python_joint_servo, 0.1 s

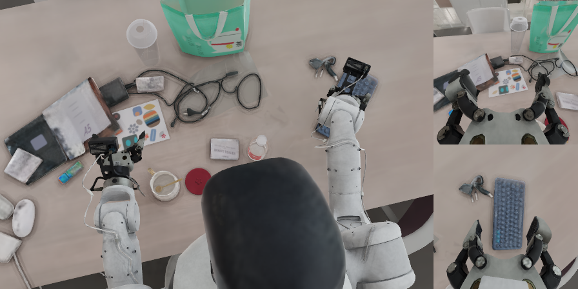R joints -78 -80 101 -104 -99 28 75, 437 -458 117, 44 -49 -75, -65 -76 11, 101. L joints 103 -80 -90 -122 78 -3 -25, 456 239 216, 95 -14 -27, -15 -99 1, 120. Camera 101 50 1332, 23 -6 -97, -25 -97 0
right.servo_j([-1.354, -1.391, 1.769, -1.822, -1.734, 0.480, 1.308])
right.gripper.move(0.101)
left.servo_j([1.791, -1.398, -1.567, -2.123, 1.364, -0.052, -0.445])
left.gripper.move(0.120)

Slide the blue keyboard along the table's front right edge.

right.servo_j([-1.241, -1.332, 1.734, -1.559, -1.696, 0.377, 1.167])
right.gripper.move(0.100)
